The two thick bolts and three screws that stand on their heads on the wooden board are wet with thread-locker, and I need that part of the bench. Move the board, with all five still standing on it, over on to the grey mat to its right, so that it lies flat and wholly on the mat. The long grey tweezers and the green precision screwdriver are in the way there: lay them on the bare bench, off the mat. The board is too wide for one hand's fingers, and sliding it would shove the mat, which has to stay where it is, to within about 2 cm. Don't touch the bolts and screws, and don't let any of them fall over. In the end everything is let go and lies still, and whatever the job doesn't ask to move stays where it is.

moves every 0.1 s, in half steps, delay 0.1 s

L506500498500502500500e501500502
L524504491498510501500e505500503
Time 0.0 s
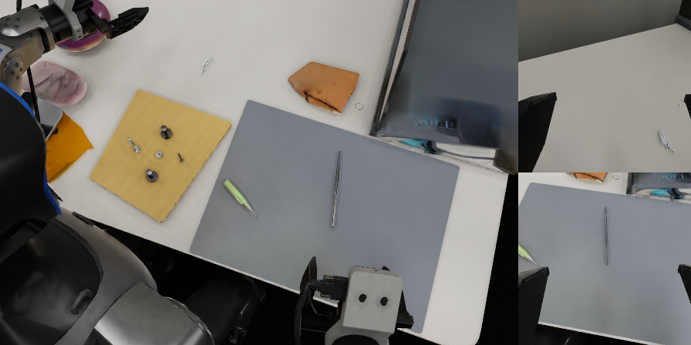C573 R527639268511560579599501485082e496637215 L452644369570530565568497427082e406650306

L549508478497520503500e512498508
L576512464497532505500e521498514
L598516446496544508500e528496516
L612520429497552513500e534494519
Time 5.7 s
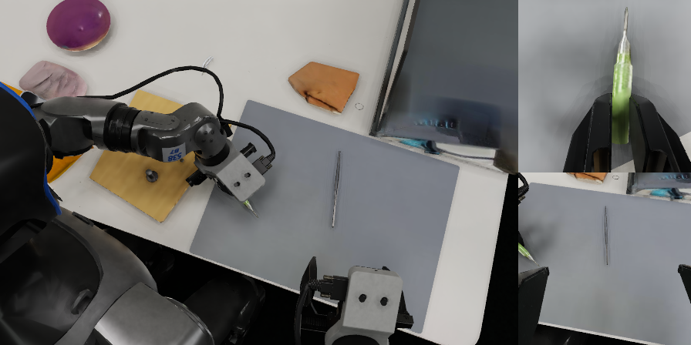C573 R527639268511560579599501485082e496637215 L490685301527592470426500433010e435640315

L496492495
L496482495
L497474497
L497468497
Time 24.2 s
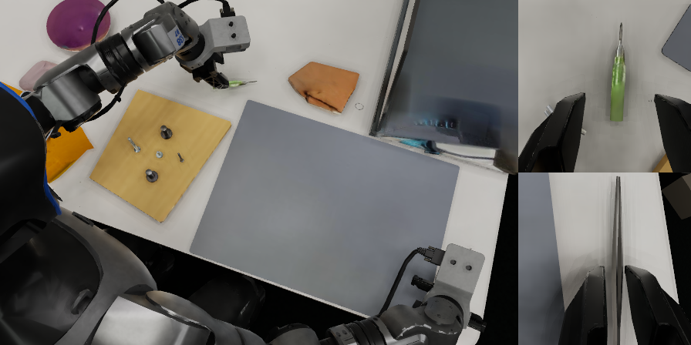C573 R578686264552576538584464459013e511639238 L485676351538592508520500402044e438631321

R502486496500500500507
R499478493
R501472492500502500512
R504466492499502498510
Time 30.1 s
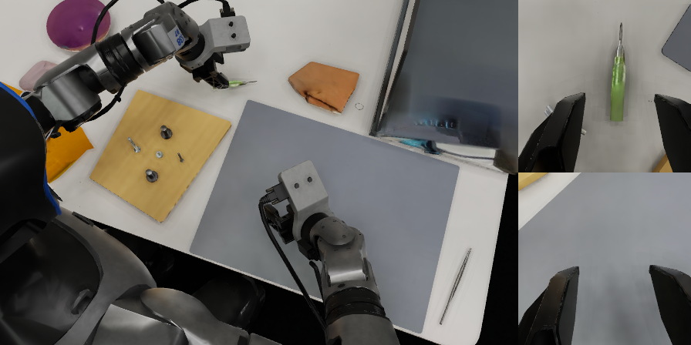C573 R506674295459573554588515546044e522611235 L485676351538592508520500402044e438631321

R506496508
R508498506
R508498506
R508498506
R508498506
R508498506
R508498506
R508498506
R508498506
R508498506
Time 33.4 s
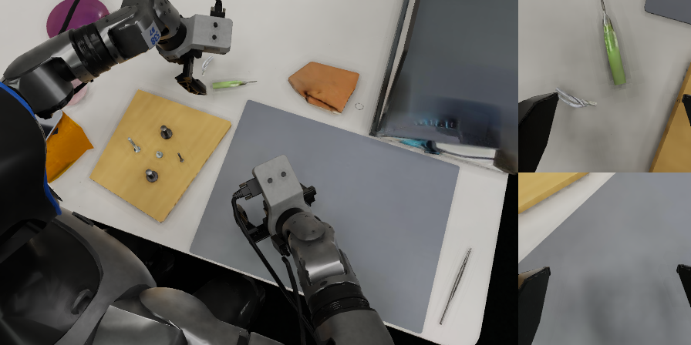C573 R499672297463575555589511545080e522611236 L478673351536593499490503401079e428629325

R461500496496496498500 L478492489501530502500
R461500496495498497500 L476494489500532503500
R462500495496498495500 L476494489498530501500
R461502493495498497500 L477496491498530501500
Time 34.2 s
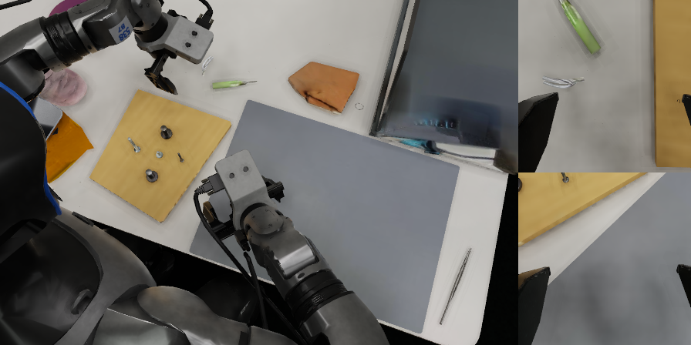C573 R488671298466577554589507546080e523614239 L469670348530595488455503411079e420626327

R461502493495496497500 L474496490500528500500
R462502492495496497500 L476498489498530501500
R461502490495496497500 L476498489498530501500e481482505
R461500490 L474498490498528501500e481480505
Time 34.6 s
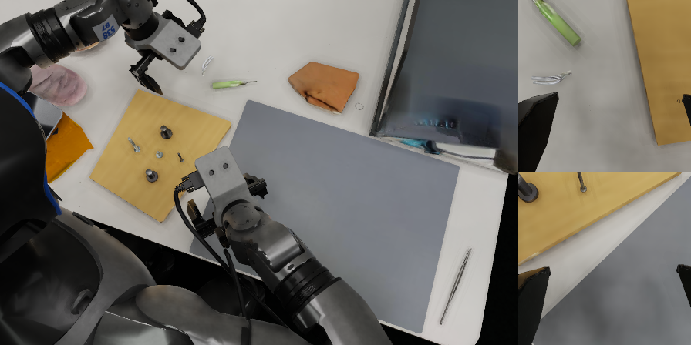C573 R482670298468578553588505547080e523618243 L465669347526595484440503420079e416625327

R461500490496496495500 L474498490498528501500
R462502492496496495500 L479498486498530501500
R461502490496496495500 L478496489500530500500
R466502489495496497500 L477496493500526500500
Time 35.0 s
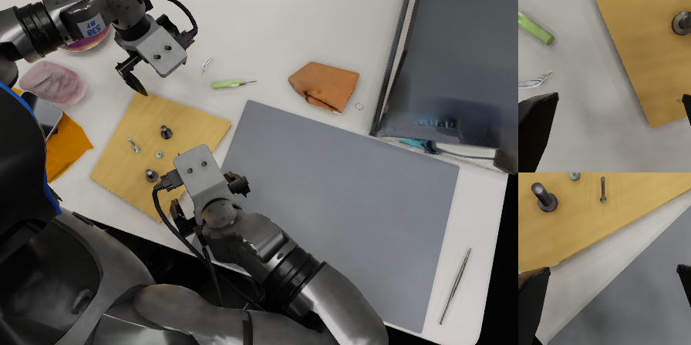C573 R476670299469579552588503547080e522621247 L460669346520596480426502432079e414622328

R467500491496496498500 L479496494500524500500
R470500491 L479500494498522501500e488482502
R471502490497496497500 L481500495498518501500e490482503
R472502491 L482502494497516500500
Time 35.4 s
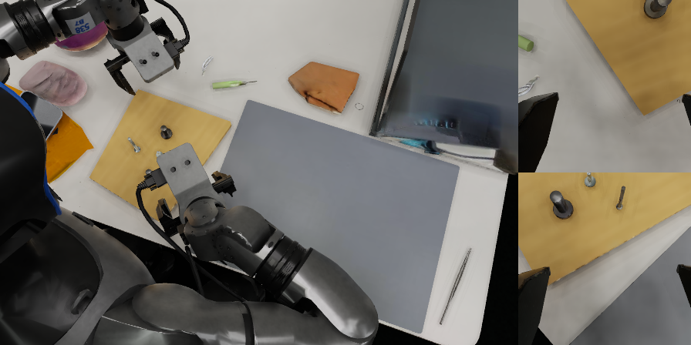C573 R472670299471580552588502547080e521625252 L456668345515597479417501445079e412621328

R475500492497496497500 L487502493496514498500
R478500492 L486500496499514498500
R478500492 L486500496499512498500
R478502492496496498500 L487500497499510498500
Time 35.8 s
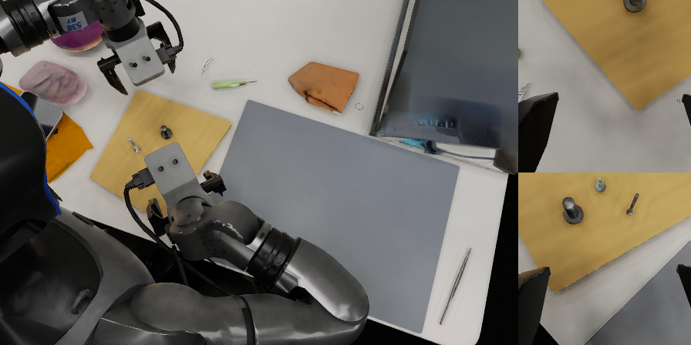C573 R469669299472581551588500547080e519627255 L454669344513597477411501454079e411619328

R481502492497496497500 L487500497497510500500e496484501
R484502493 L489500499498506501500e497482503
R488502492 L490500498497504500500
R487502493 L492504496496504498500
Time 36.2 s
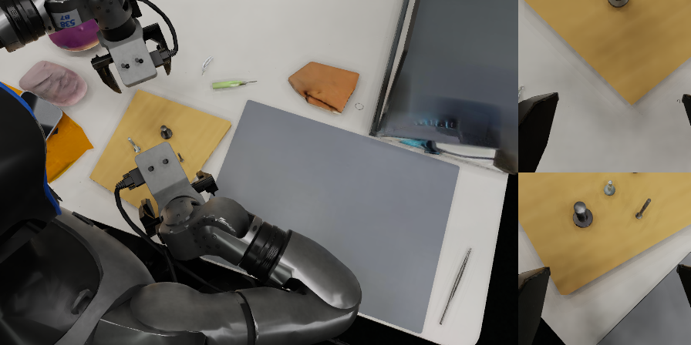C573 R466669298473582551588500547080e518629258 L452668343509597477408500460079e410617328

R485502494 L495500497497506497500
R485500494 L494498499
R486500496497496500500 L493498501499502498500
R486502496 L493500501499504498500
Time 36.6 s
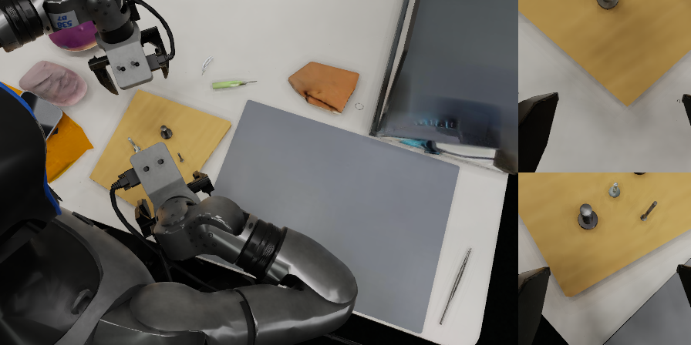C573 R465669298473582551588499548080e517630259 L451669343509597476407500464079e410616328

R485502494 L493500498499506498500e498486501
R487502493499496498500 L492500499e498484501
R488500494 L493500498497502500500
R488500494 L495502497496502498500
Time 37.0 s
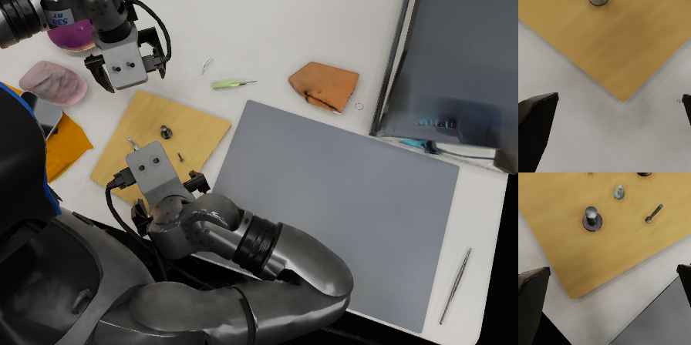C573 R464669298473582550588499548080e516630261 L449669343507597477405499468079e410615328

R488502494 L497500500497504497500
R485502494 L497498500497504497500
R488500494
R491500495
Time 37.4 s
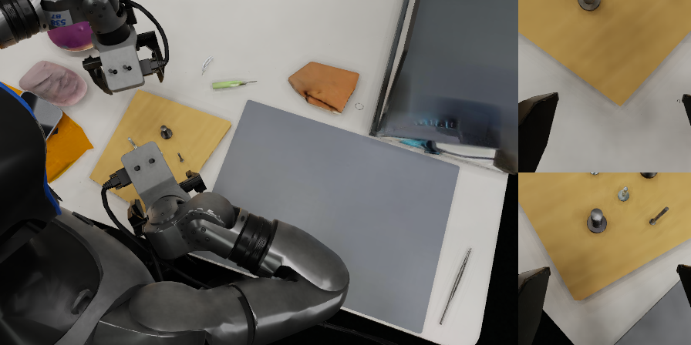C573 R463669298474583550588499548080e515631262 L449669342506597476404499473079e409614328

R492500496
R492500496
R492500496
R493500495
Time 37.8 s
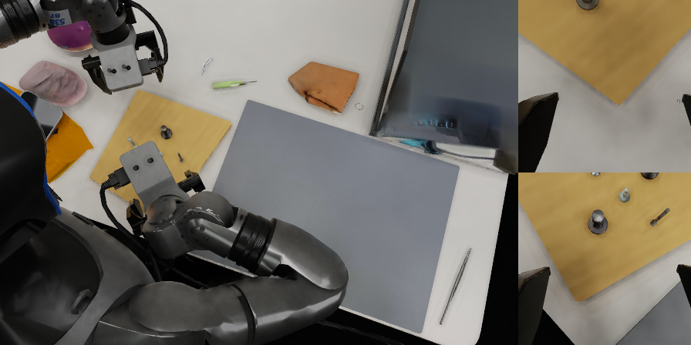C573 R462669298474583550588499548080e515631263 L448669342506597476404499472079e409614328

R493500495
R493502495
R493502495
R493500495
R493500495
R493500495
R493500495
R493500495
R495500497
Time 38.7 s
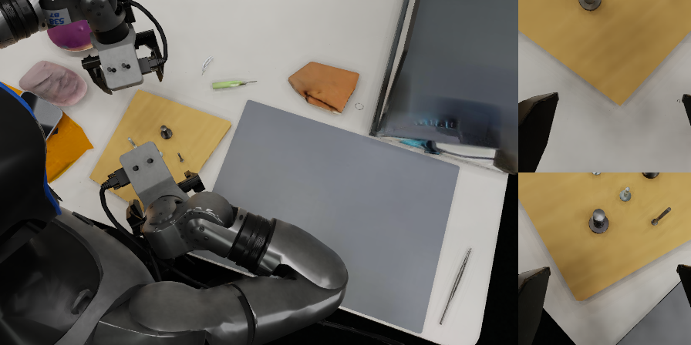C573 R462669298474583550588499548080e515631263 L449669342507597475404499472079e409615328

R496500498
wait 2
R496504498 L500506500
R496510495 L498510501
R497520493 L500520503
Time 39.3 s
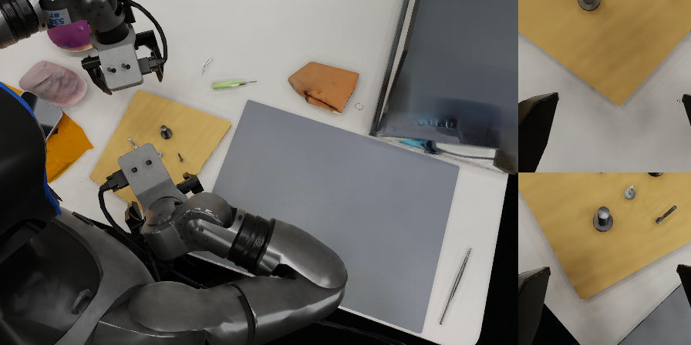C573 R461669297473583549587500549080e515632263 L448669342507597475404499471079e409615328

R498528491499502498500 L502530506
R501524494 L501528504
R499526493 L498530507
R499528493 L498530507
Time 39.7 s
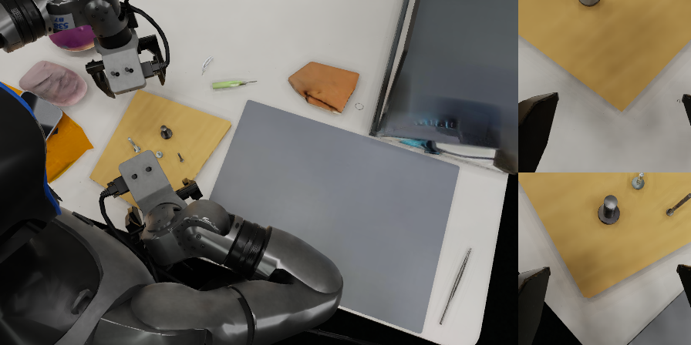C573 R461673296473583548587500549080e514634261 L449673343507596474404500471079e411617328

R499530493 L498532507
R499530493 L498532507
R498530491502502499500 L498534507
R498526491 L497530505
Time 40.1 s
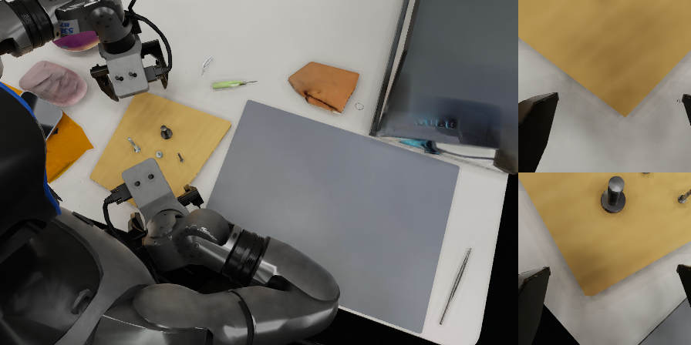C573 R461678295474583549587500548080e513636258 L449678343508596474404500471079e413620328

R498526494 L497528505
R498528494 L495528504
R497528497 L498530501
R499526498500502500500 L496526501
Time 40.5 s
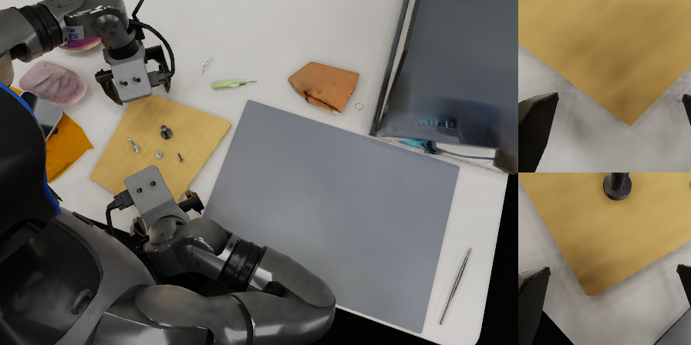C573 R461682294475583549588499548080e512638256 L449683344508596474404500471079e415622328

R496518501498504501495 L497520500503500503495
R493514501498506501495 L497514497503500503495
R491508502498506501491 L498510494503502503491
R494506502500506500494 L499508493501502502493
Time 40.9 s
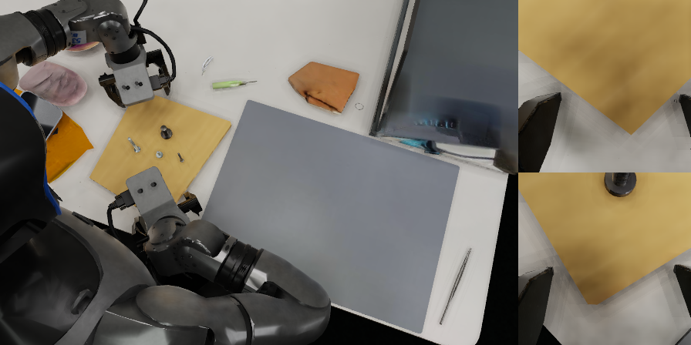C573 R460685295475583550589499546075e511639255 L449685344508596475405500470074e416624327

R497506503500504500492 L496508495503502503492
R496508501500504500495 L497508497503500503495
R496506501500502500495 L497508497500502503494
R497506503 L499508496
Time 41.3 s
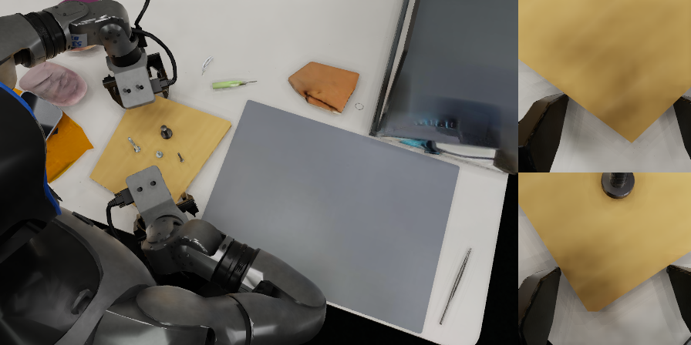C573 R460686295477583550590499543067e510640255 L449686343508597475404501470065e415624327

R498502507504502502500 L501508492
R499500511507504502500 L504508486497504500500
R500498516510504502500 L507508484496504498500
R501496520510506502500 L509508480493506498500
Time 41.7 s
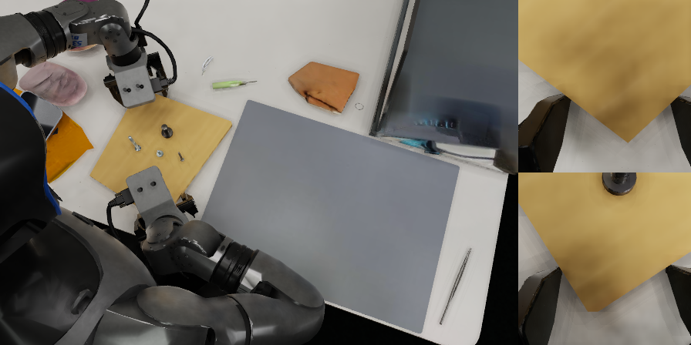C573 R460687296477583551590498543066e510641255 L449686343508597476405501470063e415624327

R500496518508504501500 L509508480493506498500
R500494518508504501494 L509508477493508498500
R502494519508504501494 L511506476492508496500
R502490519508504501492 L511504476492508496494
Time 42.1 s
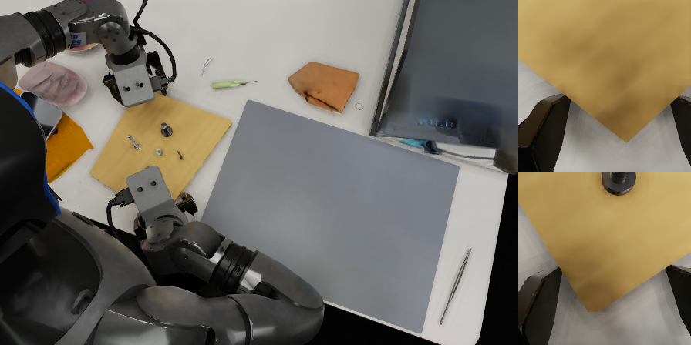C573 R459687296477582552591499542066e509641255 L449686344508597476405501469063e415624327

R502486519507504499490 L511500476492508496494
R503482516507506499490 L513498474492510496494
R503478516507504499490 L516494472492510496504
R502472519508504501494 L515492475493510495500
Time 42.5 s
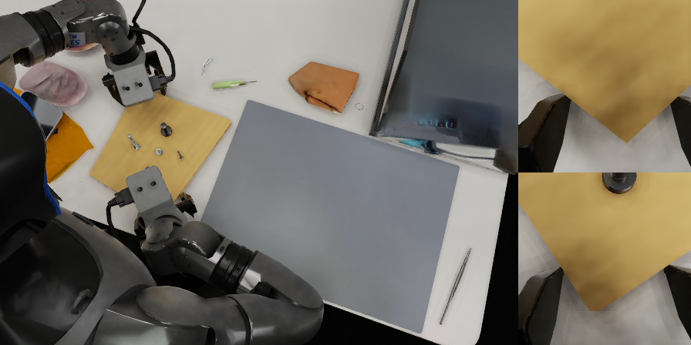C573 R460687296478583552591498542063e509641255 L449686344509597475405501468062e415623327

R499468521510504502495 L514488476495510497500
R499466524511504504495 L515488480495510497500
R499466527511506504505 L515488480495510497500
R497470525513504503500 L515492480495510497500
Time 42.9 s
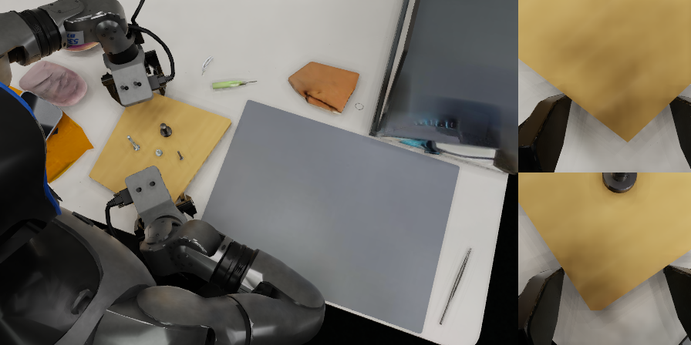C573 R460685295478583551591498542063e510641255 L449684343509596475405501469061e414623327

R497472525513504503500 L515494480495510497500
R499474527513504503500 L515496480495510497500
R497476525511504504500 L515498480495510497500
R497478525511504504500 L515498480495510497500
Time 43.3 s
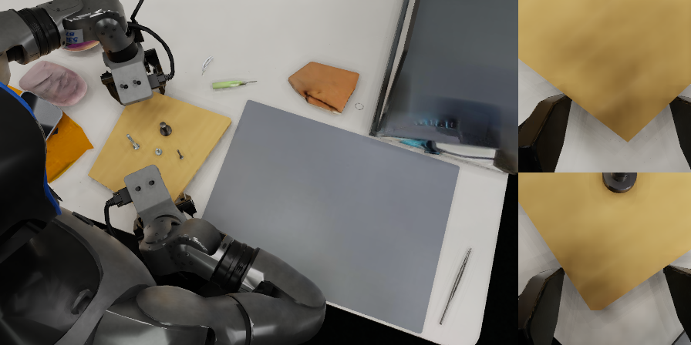C573 R460684295478583551591498542062e510640255 L449683343509596475405501469061e413622328

R497478525513504503500 L515498480495510497500
R497480525513504503500 L515498480495510497500
R497478525513504503500 L515498480495510497500
R497480525513504503500 L515498480495510497500
R497480525513504503500 L515498480495510497500
R497480525513504503500 L515498480495510497500
R497480525513504503500 L515498480495510497500
R497480525513504503500 L515498480495510497500
R497480525513504503500 L514500479495510497500
R497480525513504503500 L515500480495510497500
R500478526513504503500 L516498479495510497500
R502478524513504503500 L518498478495510497500
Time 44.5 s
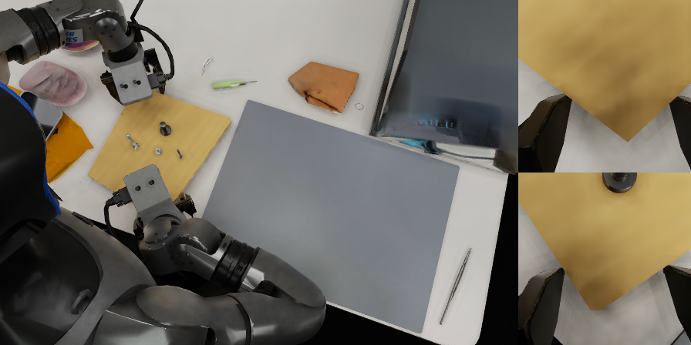C573 R460684295478583551591498542062e510640255 L449683343509596475405501469061e413622328

R509474524513504503500 L523496474493510495500
R512472524514504504500 L526494469492508496500
R517468525515504503500 L532492466492508496500
R520468525515504503500 L534492462492508496500
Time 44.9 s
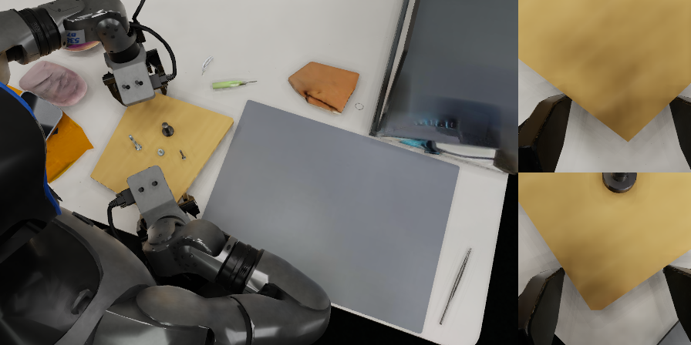C573 R462683294478584550590498543062e512639254 L450682342509596475405501468061e414622328

R523466525517504505500 L537492460492508496500
R524466527519502505500 L540494457491508495500
R527466527519502505500 L543494457491508495500
R526468528519502505500 L543496455491508495500
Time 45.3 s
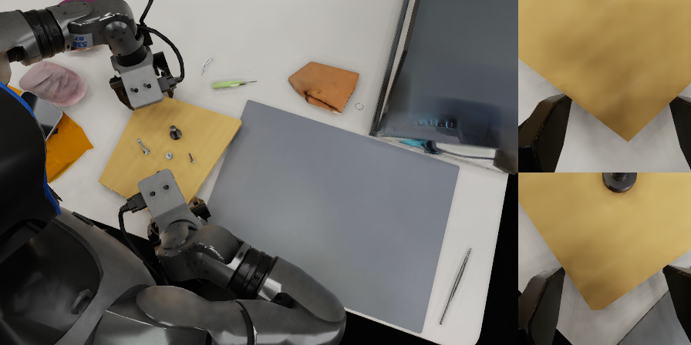C573 R466682292477584550589498545062e515635251 L453682340510596474406500466061e414622328

R524470527519502505500 L545496453492510496500
R524470527521502506500 L545498453492510496500
R524470527521500506500 L545498453492510496500
R521468526521500506500 L543498452491508495500
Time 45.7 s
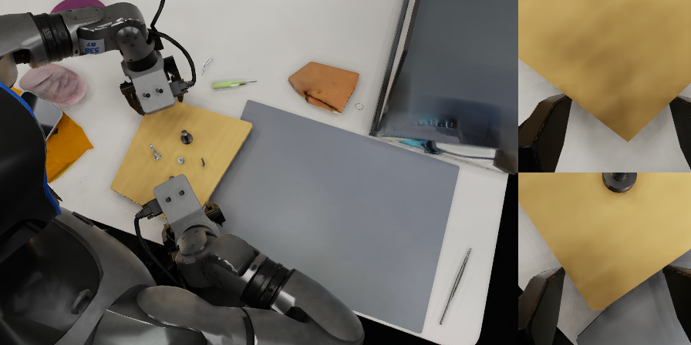C573 R472682290476584549588498547062e519629247 L458681338510596474407500464061e416622328

R520468528521498506500 L542498453492508496500
R520468528521498506500 L541498452492508496500
R518468529521498506500 L542496453492510496500
R517470527522498508500 L542496453492510496500
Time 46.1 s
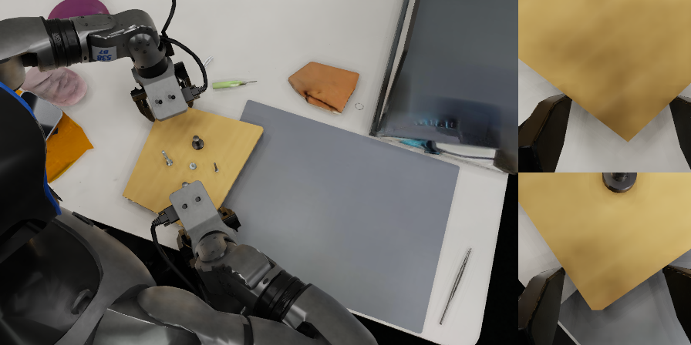C573 R477681288474584548587499549062e521623242 L462681335511596474408500461061e418622328

R517470527522496508500 L543496452492510496500
R517470527522496508500 L542496450492508496500
R517470527521496506500 L542496450492508496500
R516470529521496506500 L542496450492510496500
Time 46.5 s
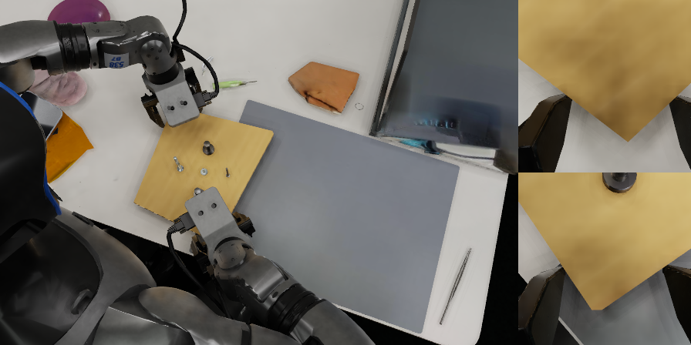C573 R482681285473584548586499551062e522618238 L466681332511596474409499460061e421623328

R518470529521494506500 L543496452491510495500
R517470530522494508500 L543494452491510495500
R516472529522494508500 L545494451491510495500
R516472529521494506500 L545492451493510495500
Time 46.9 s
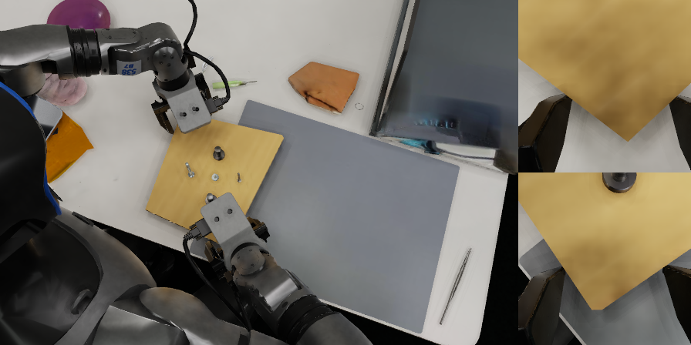C573 R487681283471584547585500552062e522613235 L470682330511596474410498457061e425623327

R517472527521494506500 L545492448493510495500
R517472527521494506500 L545492448492510494500
R516472526521494506500 L545494448492510494500
R517472527521494506500 L545492448492510494500
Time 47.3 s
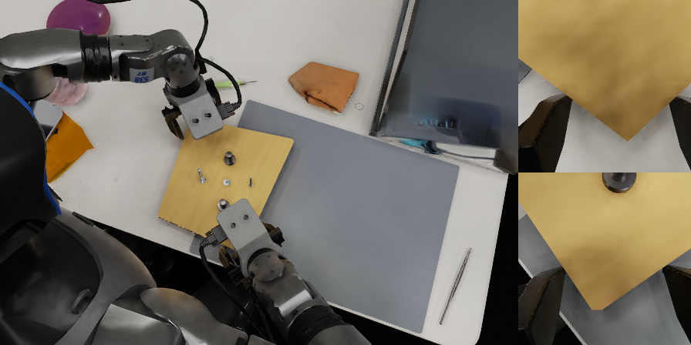C573 R493681281469583546584501554062e522609233 L475682327511596474411498455061e428624327

R517472527522494505500 L546492449492510494500
R517472527522494505500 L545492448492510494500
R518472529522494505500 L545492448492510494500
R518472529521492506500 L545492448492510496500
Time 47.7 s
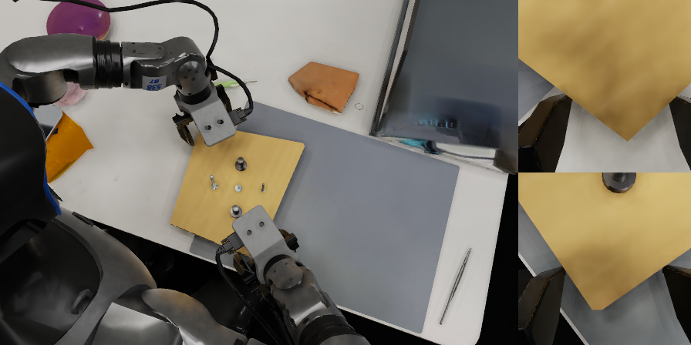C573 R498681279469583546583501555061e521606232 L479682325511596474411498454061e432625325

R518472529521492506500 L545492448492510496500
R518472529522492505500 L545490448491510495500
R517472530522492505500 L544490446492510494500
R518474529522492505500 L544490446492510494500
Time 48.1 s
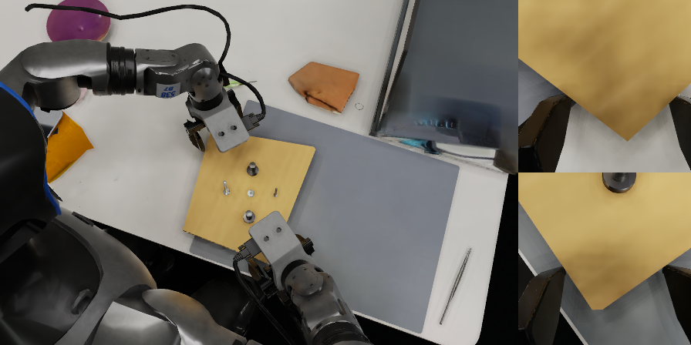C573 R503682277467583545582501557061e521605231 L484682322511596475412498452061e436625324

R520474528521492504500 L545490445492510494500
R520474528521492504500 L545490445492510494500
R510474531521494504500 L538490451492510494500
R510476531521494504500 L536490453492510494500
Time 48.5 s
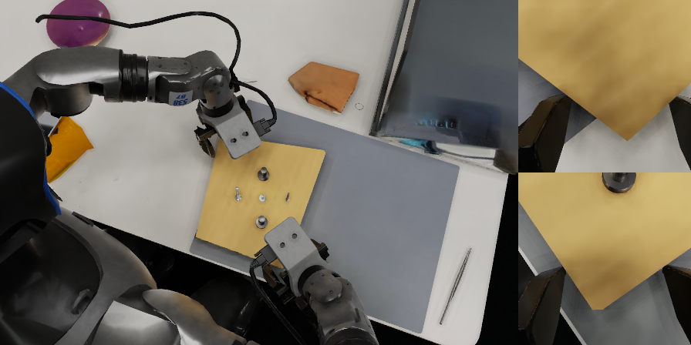C573 R508682275466583545581501559061e521604231 L488683320512596475414498450061e440625322

R514476530521494504500 L538490451493510495500
R511478530518494503500 L536488453493512495500
R511478530518494503500 L536490453495510494500
R513480526518492503500 L537492454495510494500
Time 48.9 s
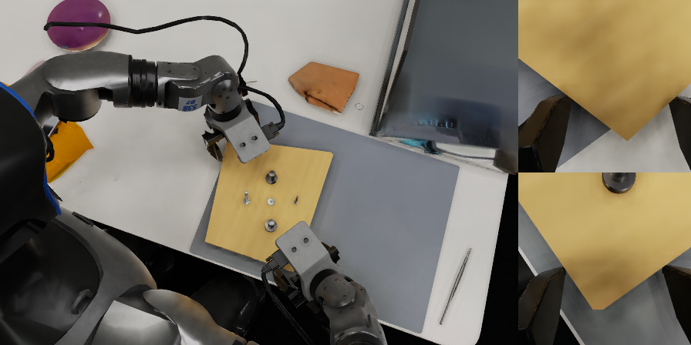C573 R512682274466583545580501560061e521605231 L491683318512596476415498448061e443626320

R511480527518494503500 L536492455495510494500
R511482527518494503500 L536492458495510494500
R512486524517494502500 L534494459495510494500
R512490521515494503500 L535496461495510494500
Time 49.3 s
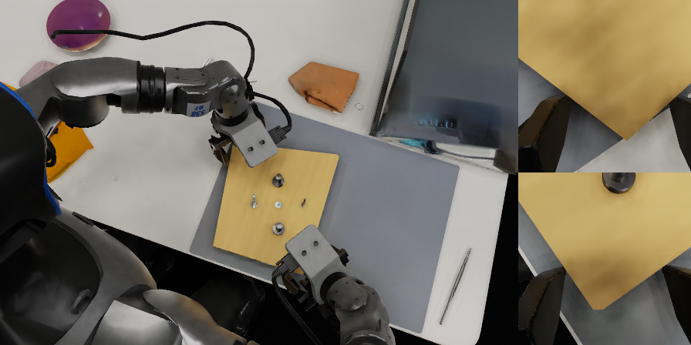C573 R516682273465583544579501561061e521606231 L493684317512596476416497446061e445626318

R511492520514494501500 L532498464498510494500
R506496521511494501500 L526500469498510494500
R502496519511496501500 L523502471499512493500
R500498518511496501500 L520504474499512496500
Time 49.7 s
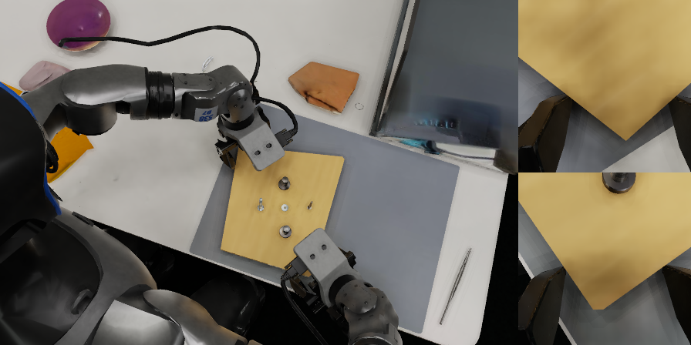C573 R518684272465582544578500562061e521608231 L495685316513596476417497445060e448626316

R498496517511496501500 L517504473499512496500
R499496514508496501500 L514504476501512494509
R499494511506498501500 L512504480501512494500
R501494504503498500514 L510504487503510495514
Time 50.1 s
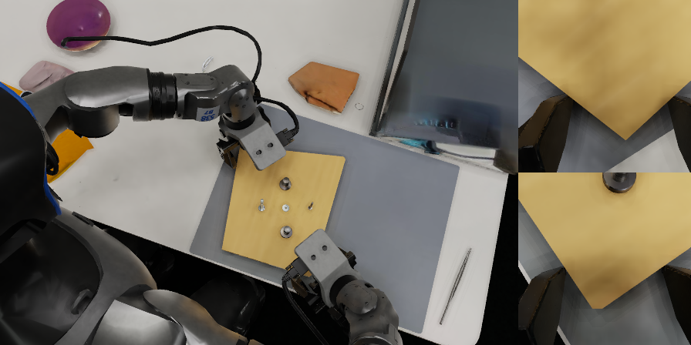C573 R519685272465582545578500563061e521609231 L496685316512596476417497445059e448627315

R503496497502498499500 L506504495506508498500
R508498491499498498505 L498504501507506499505
R516502482495500497500 L492502512507504502500
R518498478495500497506 L489498514505504503507
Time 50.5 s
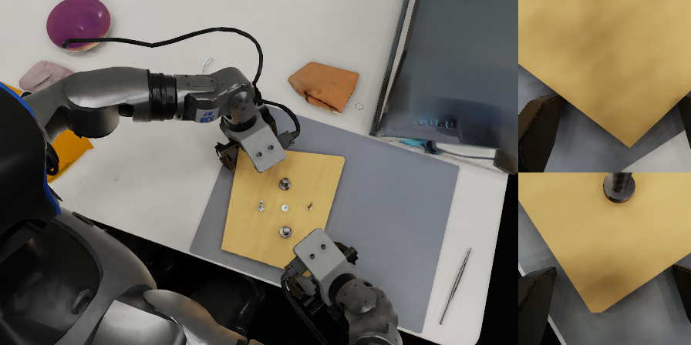C573 R518684273463581546577499564072e521609231 L496685316514596476415499447071e448627315

R518496475495500497508 L490496516504502502508
R523486474495502497508 L491484518504502502509
R522476477495502497500 L494474515506504501500
R519480482 L498476507506504501500
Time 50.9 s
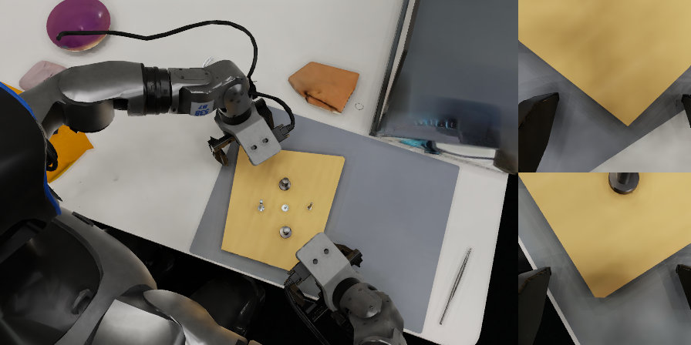C573 R519683271463582544576500565080e521608231 L494684319513596477416499446079e447626317

R513478487 L501474502
R510474490 L503470500
R511468488 L503464503
R511478491 L501474502
